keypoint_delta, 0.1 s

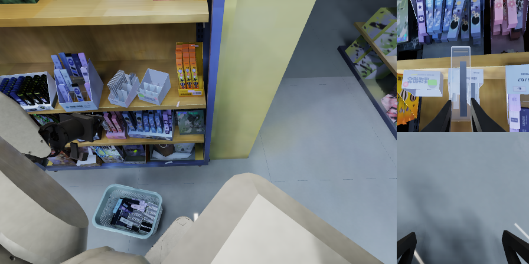R 553 1104 11, 55 63 55, 78 -13 -62, 89. L -327 514 374, 23 59 77, -96 3 27, 20. Base. Head 40 58. Camera 1156, 0 84 54, 100 0 0

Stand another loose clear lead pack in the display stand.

R500500500 L499478521528480508505481510 B500500500
